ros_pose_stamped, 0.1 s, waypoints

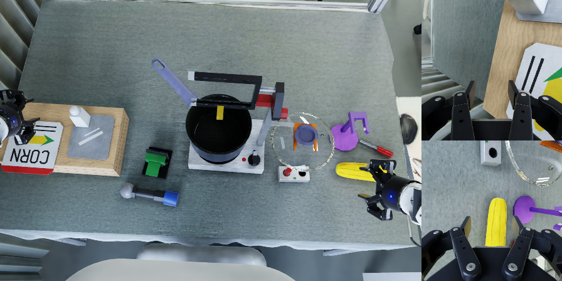R 359 -417 102, 43 22 -88, 90 1 44, 67. L 517 457 130, 62 -1 -78, -77 -17 -61, 50. Camera 122 -36 988, 36 1 -93, 4 -100 0
right_pose: {position: {x: 0.3586, y: -0.4174, z: 0.1025}, orientation: {x: 0.665, y: 0.704, z: 0.235, w: 0.081}}
right_gripper: {position: 0.0668}
left_pose: {position: {x: 0.5173, y: 0.4566, z: 0.1300}, orientation: {x: -0.722, y: 0.608, z: -0.257, w: 0.207}}
left_gripper: {position: 0.0499}

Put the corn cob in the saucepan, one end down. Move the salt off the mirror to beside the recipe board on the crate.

right_pose: {position: {x: 0.3897, y: -0.4463, z: 0.0925}, orientation: {x: 0.690, y: 0.687, z: 0.226, w: 0.034}}
right_gripper: {position: 0.0683}
left_pose: {position: {x: 0.5077, y: 0.4462, z: 0.1300}, orientation: {x: -0.809, y: 0.479, z: -0.300, w: 0.161}}
left_gripper: {position: 0.0704}
